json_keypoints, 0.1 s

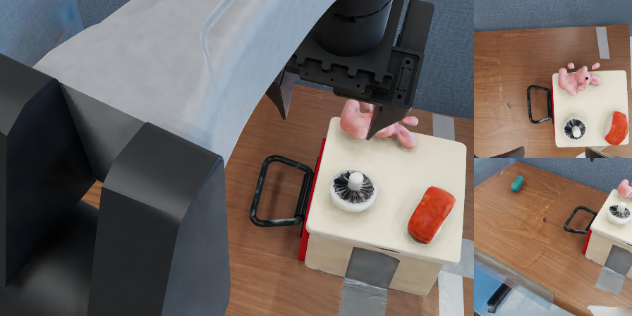R 338 -96 208, 32 -2 -95, -8 -100 0, 74. Camera -11 -97 610, 58 14 -81, 23 -97 0
{"arm": {"points": [298.9, -93.7, 321.5, 341.4, -49.6, 208.1, 333.9, -143.3, 207.8]}}

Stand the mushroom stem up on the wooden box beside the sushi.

{"arm": {"points": [301.7, -92.5, 327.1, 346.1, -49.4, 214.0, 338.1, -143.1, 214.3]}}
